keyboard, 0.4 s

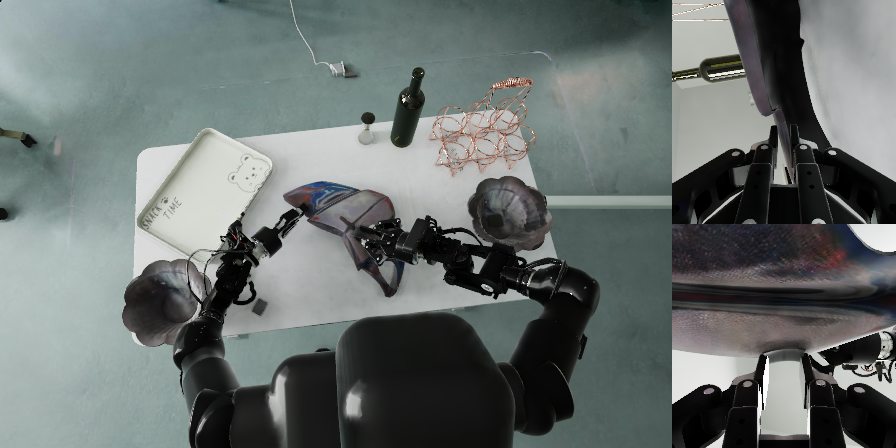R 57 1052 315, -82 42 39, -48 -12 -87, 27. L -104 1091 397, 66 19 73, -22 97 -5, 14. Camera 1166, -1 95 31, 100 1 0

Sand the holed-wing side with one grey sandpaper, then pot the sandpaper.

R> a9 r2 s10 i2 q3 l4 x27 L> x14
